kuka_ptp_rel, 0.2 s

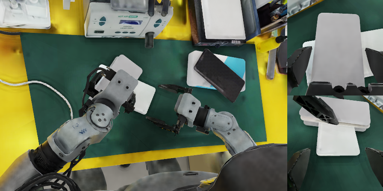R joints -6 -40 25 -30 13 26 35, 196 -33 39, 33 79 -52, 92 -40 -1, 81. L joints -16 48 -24 -40 -60 53 25, 239 67 37, 61 -43 -67, -56 -83 2, 81. Camera 135 208 684, 11 -30 -95, 0 -95 30

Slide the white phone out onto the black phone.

R: PTP_REL {A1 -1.91, A2 1.65, A3 1.69, A4 2.09, A5 -1.03, A6 0.10, A7 -0.25}
R: GRIP(81.8)
L: PTP_REL {A1 0.44, A2 -0.02, A3 -0.89, A4 0.67, A5 1.58, A6 -1.19, A7 -0.77}
L: GRIP(81.8)
